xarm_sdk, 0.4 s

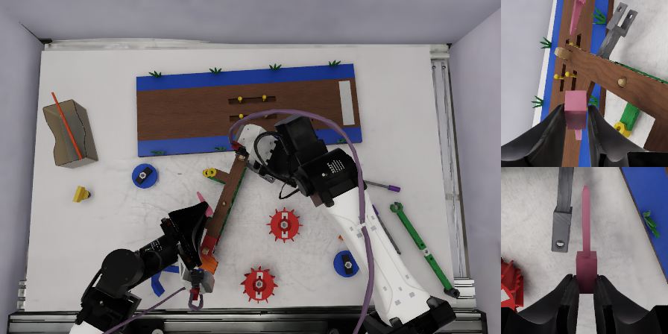R 404 -79 136, 19 37 -91, 92 -39 3, 13. L 303 83 177, 49 -84 -23, -61 -15 -78, 14. Camera 310 -6 841, 13 -1 -99, 0 -100 1
right.set_servo_cartesian([403.7, -79.0, 136.2, 178.1, -24.6, 68.0])
right.set_gripper_position(131)
left.set_servo_cartesian([303.2, 82.7, 177.5, -106.5, -36.0, -139.5])
left.set_gripper_position(134)

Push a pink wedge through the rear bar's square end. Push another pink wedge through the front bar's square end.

right.set_servo_cartesian([398.6, -65.9, 139.6, 179.3, -25.7, 69.7])
right.set_gripper_position(0)
left.set_servo_cartesian([299.5, 79.3, 193.6, -101.6, -34.2, -143.6])
left.set_gripper_position(0)
